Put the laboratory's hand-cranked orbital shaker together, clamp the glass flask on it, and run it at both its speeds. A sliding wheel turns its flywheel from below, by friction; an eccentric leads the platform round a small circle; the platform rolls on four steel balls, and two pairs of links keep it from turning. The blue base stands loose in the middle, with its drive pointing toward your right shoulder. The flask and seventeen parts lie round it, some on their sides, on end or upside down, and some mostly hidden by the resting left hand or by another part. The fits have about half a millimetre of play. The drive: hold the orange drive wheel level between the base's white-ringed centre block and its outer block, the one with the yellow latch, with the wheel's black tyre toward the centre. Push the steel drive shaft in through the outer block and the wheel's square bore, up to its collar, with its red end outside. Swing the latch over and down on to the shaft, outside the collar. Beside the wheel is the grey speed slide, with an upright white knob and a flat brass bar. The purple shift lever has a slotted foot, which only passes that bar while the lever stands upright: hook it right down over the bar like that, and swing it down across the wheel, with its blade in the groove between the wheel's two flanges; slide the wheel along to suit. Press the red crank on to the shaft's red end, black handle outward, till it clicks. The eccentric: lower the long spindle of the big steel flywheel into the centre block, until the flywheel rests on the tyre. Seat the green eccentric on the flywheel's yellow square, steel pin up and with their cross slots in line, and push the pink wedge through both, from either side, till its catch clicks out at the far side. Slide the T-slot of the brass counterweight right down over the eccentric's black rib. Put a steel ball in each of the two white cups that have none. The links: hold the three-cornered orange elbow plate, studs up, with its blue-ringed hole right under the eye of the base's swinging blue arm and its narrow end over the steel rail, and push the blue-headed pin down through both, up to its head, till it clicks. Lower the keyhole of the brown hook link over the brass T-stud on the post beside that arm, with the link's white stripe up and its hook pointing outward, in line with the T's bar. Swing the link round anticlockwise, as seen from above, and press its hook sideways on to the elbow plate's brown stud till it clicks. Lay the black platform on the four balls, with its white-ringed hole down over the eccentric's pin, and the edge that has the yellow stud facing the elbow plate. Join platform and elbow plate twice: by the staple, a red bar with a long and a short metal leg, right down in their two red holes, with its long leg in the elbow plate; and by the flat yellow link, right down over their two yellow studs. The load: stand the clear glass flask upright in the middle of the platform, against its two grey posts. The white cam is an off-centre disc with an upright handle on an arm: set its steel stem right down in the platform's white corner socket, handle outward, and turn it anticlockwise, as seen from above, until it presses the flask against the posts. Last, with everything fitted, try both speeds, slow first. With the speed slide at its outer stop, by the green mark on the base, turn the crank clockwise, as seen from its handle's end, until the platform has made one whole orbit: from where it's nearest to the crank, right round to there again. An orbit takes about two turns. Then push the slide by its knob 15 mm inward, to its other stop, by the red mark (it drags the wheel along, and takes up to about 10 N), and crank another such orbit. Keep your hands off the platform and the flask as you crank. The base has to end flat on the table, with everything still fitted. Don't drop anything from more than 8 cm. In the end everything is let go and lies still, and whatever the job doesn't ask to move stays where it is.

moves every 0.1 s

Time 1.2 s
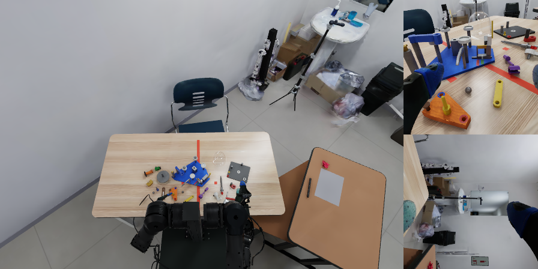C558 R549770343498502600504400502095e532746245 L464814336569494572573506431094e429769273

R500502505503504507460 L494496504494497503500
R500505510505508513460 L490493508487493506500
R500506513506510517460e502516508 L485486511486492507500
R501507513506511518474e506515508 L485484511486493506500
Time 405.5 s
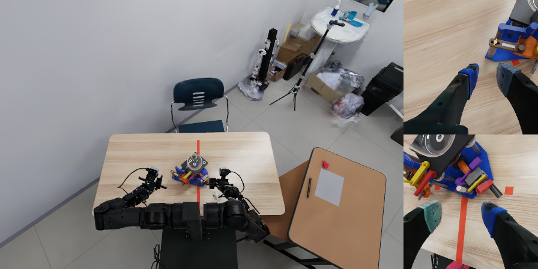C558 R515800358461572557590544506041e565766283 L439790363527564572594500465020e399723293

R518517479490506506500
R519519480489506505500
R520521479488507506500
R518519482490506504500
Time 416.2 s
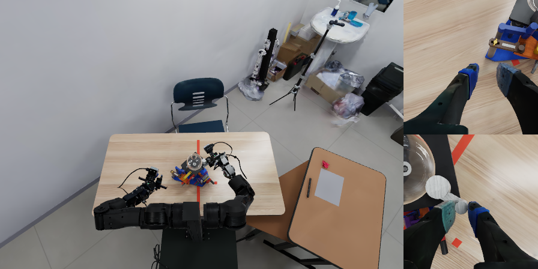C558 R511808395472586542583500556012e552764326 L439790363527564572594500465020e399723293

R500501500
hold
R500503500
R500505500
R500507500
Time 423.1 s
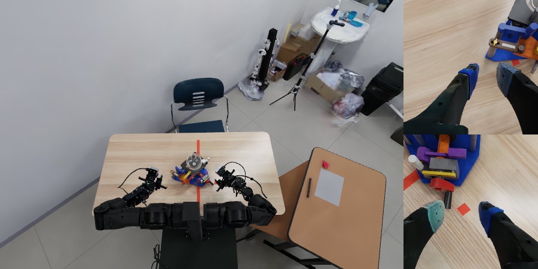C558 R522817369447570549567499574035e574758301 L439790363527564572594500465020e399723293

R499517480505503507500
R502525474503502505500
R502521478501502503500
R497516490502502504500
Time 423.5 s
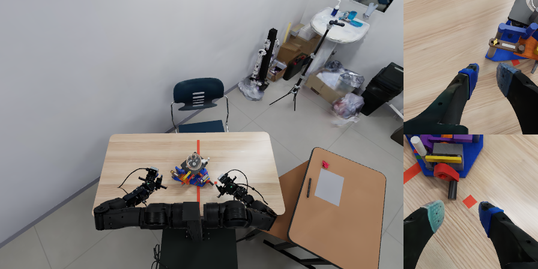C558 R523823363446563555570498572035e574759296 L439790363527564572594500465020e399723293

R492515496502502504500
R492515497501502504500
R493512497501501503500
R494510497501500502500
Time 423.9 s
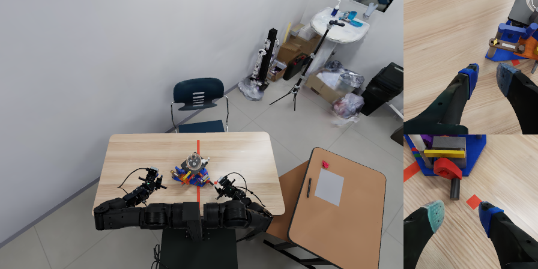C558 R521828362444560558571499570035e571762295 L439790363527564572594500465020e399723293

R494508498501500502500
R494507499501501502500
R494507499501501502500
R493506499502501503500
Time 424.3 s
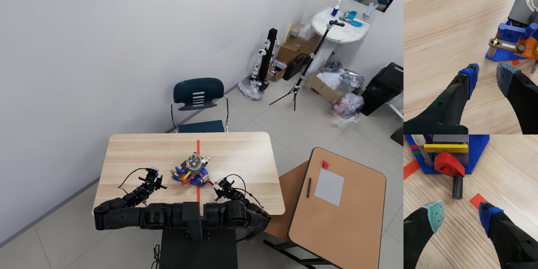C558 R520831362444558559572499569035e569764295 L439790363527564572594500465020e399723293

R495504499
R497502499
R497500500
R496500499
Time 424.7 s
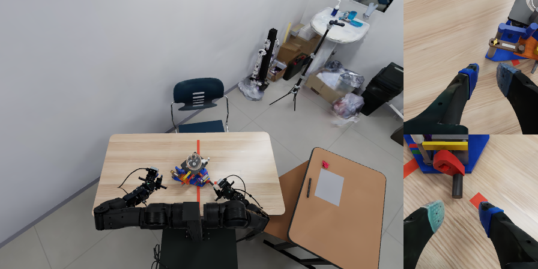C558 R520832362444557560573499568035e568765295 L439790363527564572594500465020e399723293

R496499499
R496499499
R497499500
R498499500
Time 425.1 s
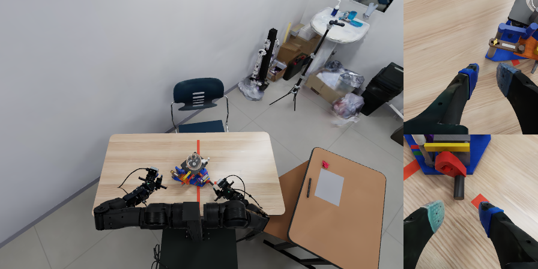C558 R520832362444557560573500569035e567765295 L439790363527564572594500465020e399723293

hold
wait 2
R495503502500499501500
R490506504
R490508505499499501500
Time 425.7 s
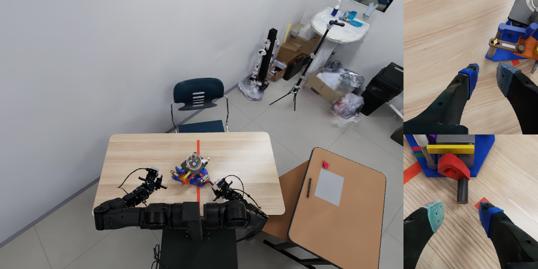C558 R517834362443556560572501569035e566767296 L439790363527564572594500465020e399723293

R493505504
R496505504
R496505504
R496505505
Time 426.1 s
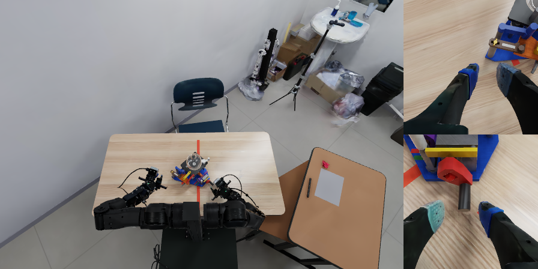C558 R515836364442556559572501569035e563769298 L439790363527564572594500465020e399723293

R496504504
R497503503
R498503502
R499502502499500500465
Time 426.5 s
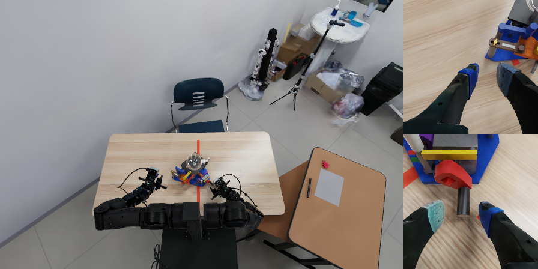C558 R514836365442556559572501569029e562769299 L439790363527564572594500465020e399723293

R499501501499499500465
R500501500500500500478
R500501500500500500489
R500501500500500500489
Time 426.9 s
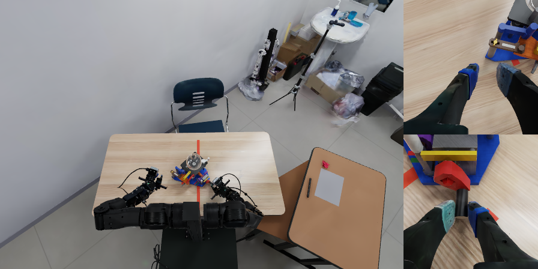C558 R514837365442556559572501569012e562770299 L439790363527564572594500465020e399723293

R500501499500500500489
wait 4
R499505493498500500509
R497511486497501499500
R493509486498500500500
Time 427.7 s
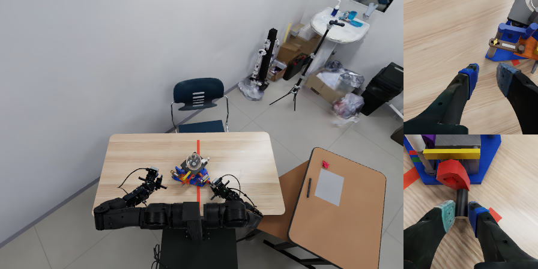C558 R512837364442555560573502569013e561770299 L439790363527564572594500465020e399723293

R490505487
R494504489
R494506487
R496505486497499498500
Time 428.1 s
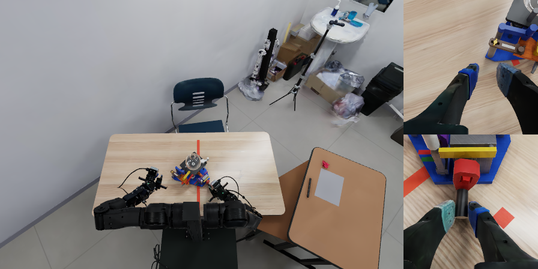C558 R511837362443555561573501568013e561770297 L439790363527564572594500465020e399723293

R499504486497499497500
R499501487497499498500
R499499489497500499500
R500497491497500499500
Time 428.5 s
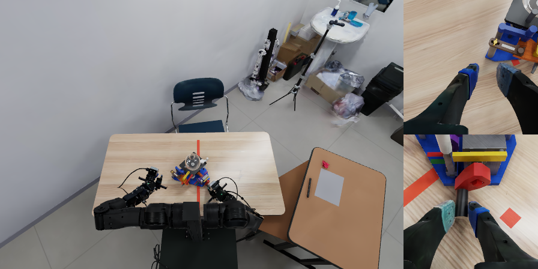C558 R509836360443556560573501568013e562770296 L439790363527564572594500465020e399723293

R501496492
R501495494
R502494494
R504493496
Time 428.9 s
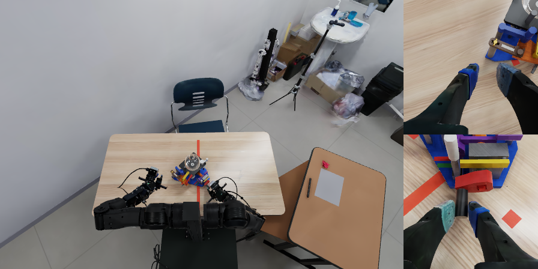C558 R508833359443556560573501569013e563769294 L439790363527564572594500465020e399723293

R505493497
R505493499
R505493500498500500500
R506490506500500500500
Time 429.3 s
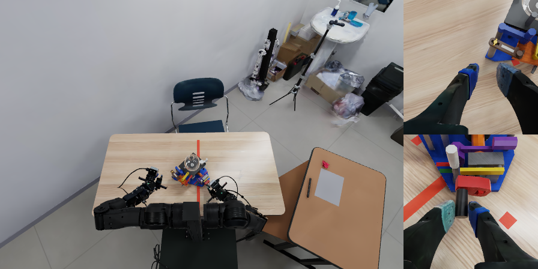C558 R508829359442557559572502569013e565767294 L439790363527564572594500465020e399723293

R507488511501499500500
R508490511
R509492510
R511495510
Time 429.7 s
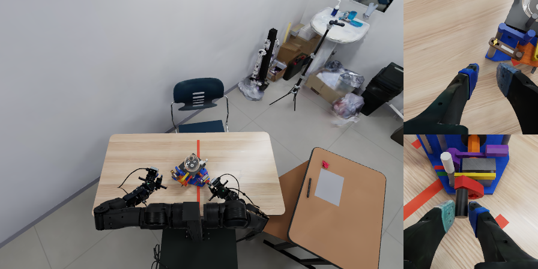C558 R510827361441557557571502571013e567766295 L439790363527564572594500465020e399723293

R513497511
R513499512e499501500
R514501512501503499500e498501500
R509503509
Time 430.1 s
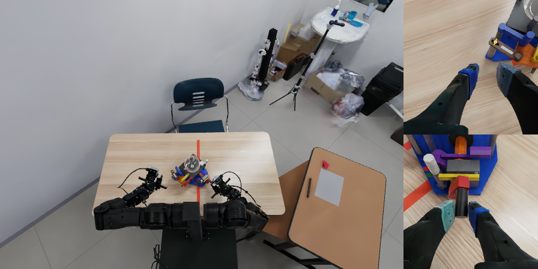C558 R513827364441556558571502570013e567766296 L439790363527564572594500465020e399723293

R502505504500500500500
R502507504
R503508505
R502509503
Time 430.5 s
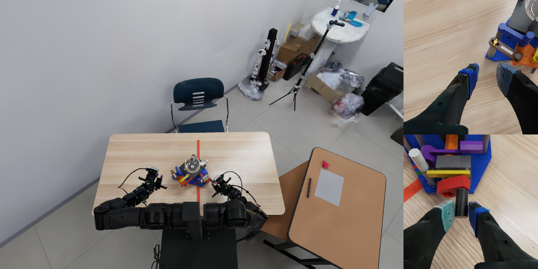C558 R515829367442556559572501569013e565767297 L439790363527564572594500465020e399723293

R501509502
R500510500
R499510499
R498510499
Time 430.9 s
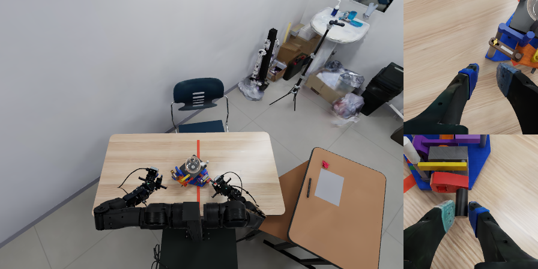C558 R515833367442556560572501569013e563768298 L439790363527564572594500465020e399723293

R498510498500500499500
R498510495
R498509493498500500500
R498507492
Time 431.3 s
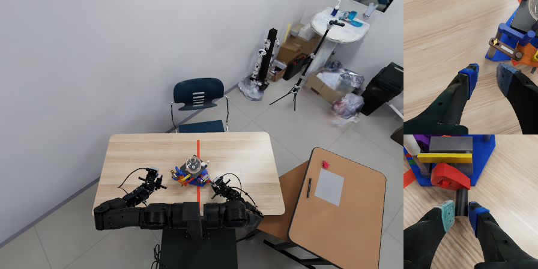C558 R515836366442556560572501569013e562770298 L439790363527564572594500465020e399723293

R498507492
R499508491
R499507491497500499500
R499504496498500499500
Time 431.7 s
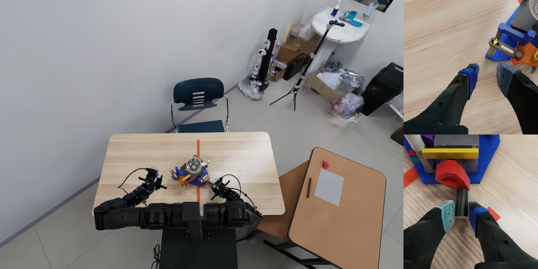C558 R514837365442556560573501569013e561770298 L439790363527564572594500465020e399723293

R498501500500499500500
hold
hold
hold
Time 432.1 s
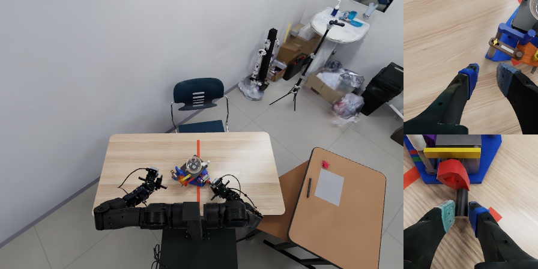C558 R513837365442555560572502569013e561770298 L439790363527564572594500465020e399723293

hold
hold
R498502498
R496504496
R493503494
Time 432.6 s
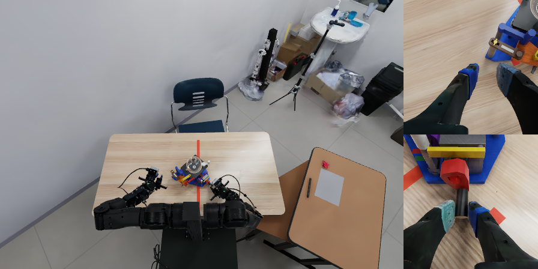C558 R512838364441555559572502570013e560771298 L439790363527564572594500465020e399723293

R490501493
R491500491
R490499490
R495497492499500500500
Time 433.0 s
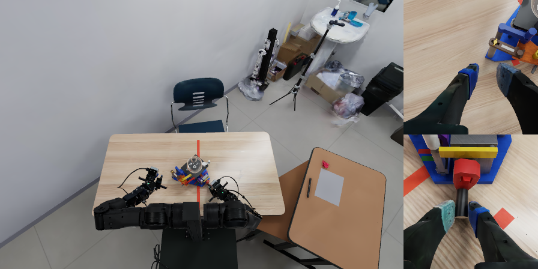C558 R510838362443556560573500569013e560771297 L439790363527564572594500465020e399723293

R499495494
R499493495
R499492496500501500500
R499491497
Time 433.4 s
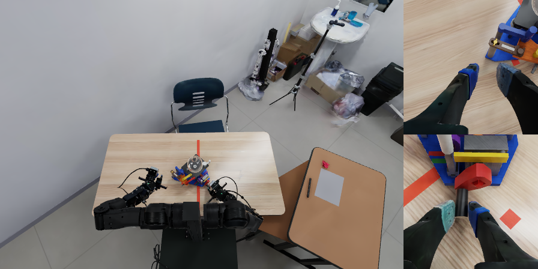C558 R509835360443557559572500570013e561770295 L439790363527564572594500465020e399723293

R499490497
R500489499
R501489500
R502488501
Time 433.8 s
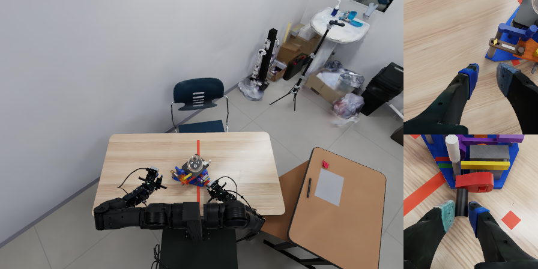C558 R508832359442557558572501570013e563769294 L439790363527564572594500465020e399723293

R502487501500500502500
R503485507501500502500
R505483514503500501500
R506485514
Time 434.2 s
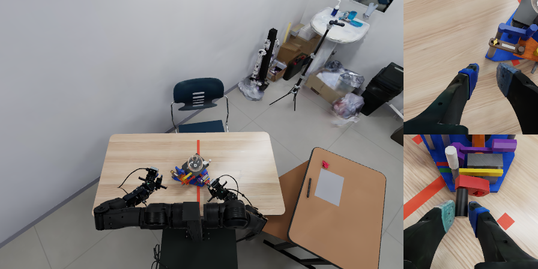C558 R509829360441558557570501571013e565767294 L439790363527564572594500465020e399723293

R507486515503501501500
R510490514502502500500
R513492515502503500500
R513493516503503500500
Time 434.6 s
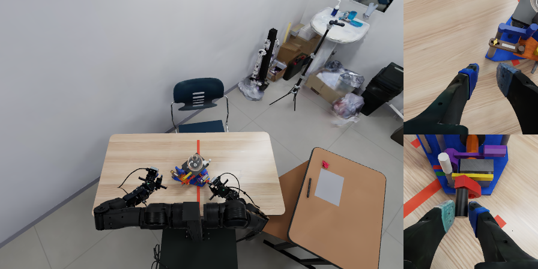C558 R511827362440557556570502572013e566766295 L439790363527564572594500465020e399723293

R512493517503503500500
R510495517503503501500
R508497517503503502500
R506501513502502501500
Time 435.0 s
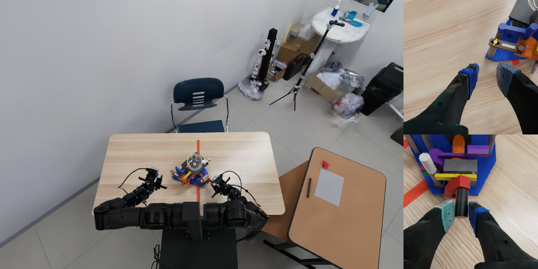C558 R514828366441557557570501571013e566766297 L439790363527564572594500465020e399723293

R502502508
R501503507
R501504507
R500504507
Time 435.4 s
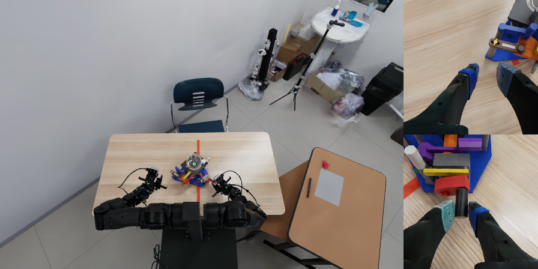C558 R515830367442557558571501570013e565767298 L439790363527564572594500465020e399723293

R499504506
R498504504
R497505503
R496505502
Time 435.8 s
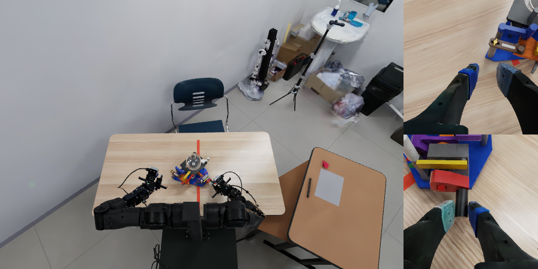C558 R515834367442556558571501570013e563769299 L439790363527564572594500465020e399723293

R496506502502501500500
R496505499
R496503497501501501500e494504495
R497502496
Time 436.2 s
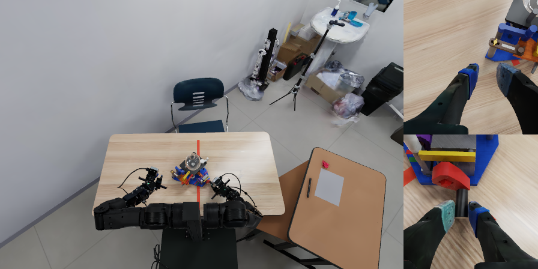C558 R514837366442557559571500570013e561770299 L439790363527564572594500465020e399723293

R496502495499501502500
R497503495
R498503495
R498502496
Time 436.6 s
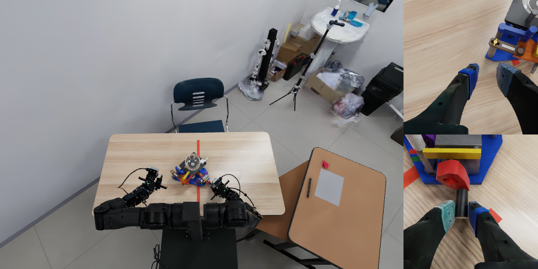C558 R513837365442556559572501570013e560771298 L439790363527564572594500465020e399723293

R498502496
R499502497
R499501497
R500501497
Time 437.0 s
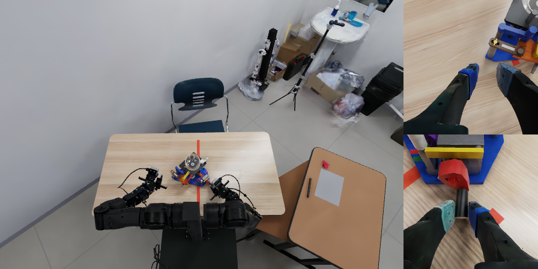C558 R513838365442555559572501569013e560771298 L439790363527564572594500465020e399723293

R500500498
R500500498
hold
hold
